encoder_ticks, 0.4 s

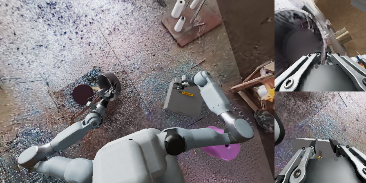R joints -135 15 85 98 21 -14 -63, 307 -483 322, 19 31 -93, 87 -49 1, 42. L joints 5 -29 61 -130 -107 -18 -22, 443 -26 484, 68 -68 -29, -34 -63 70, 9. Camera 158 -92 1418, 19 -7 -98, -35 -94 0
508,2220,3019,3165,2292,1884,1335,42,2109,1716,2745,568,828,1842,1798,9

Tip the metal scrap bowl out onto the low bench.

514,2036,2963,3204,2408,1813,1456,42,2035,1507,2818,526,907,1997,1424,0
